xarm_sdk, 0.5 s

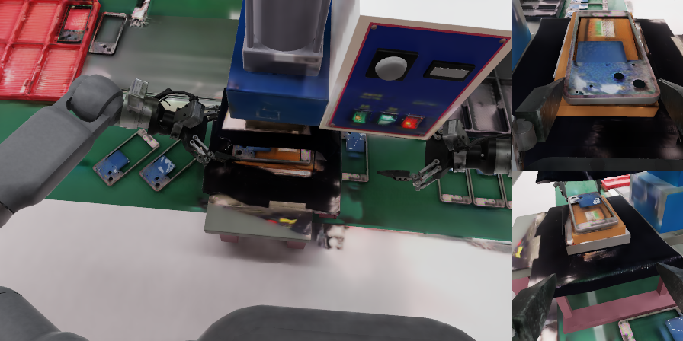R 466 -173 203, 14 92 -38, 99 -15 0, 87. L 480 115 166, -1 -93 -37, -100 1 -1, 78. Camera 91 43 878, 42 4 -91, 10 -100 0
right.set_servo_cartesian([465.7, -172.9, 203.1, 179.7, -67.8, 81.8])
right.set_gripper_position(842)
left.set_servo_cartesian([479.6, 114.9, 165.7, -179.1, -68.4, -91.6])
left.set_gripper_position(751)

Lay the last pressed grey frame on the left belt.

right.set_servo_cartesian([465.8, -172.9, 203.2, 179.7, -67.8, 81.8])
right.set_gripper_position(850)
left.set_servo_cartesian([482.3, 123.9, 185.3, -179.1, -69.0, -91.1])
left.set_gripper_position(603)
